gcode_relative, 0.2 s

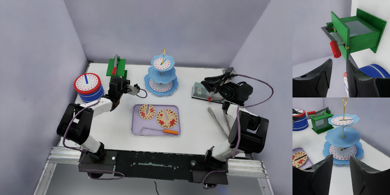R 387 -263 274, 60 79 12, 79 -61 0, 31. L 438 237 177, 93 -11 -35, -36 1 -93, 26. Camera -194 35 921, 56 3 -83, 6 -100 1

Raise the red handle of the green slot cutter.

T1 G91 G1 X0.0 Y0.0 Z0.0 A0.0 B0.0 C0.0 S31.5
T2 G91 G1 X0.2 Y8.1 Z-15.3 A0.3 B0.8 C1.5 S26.2
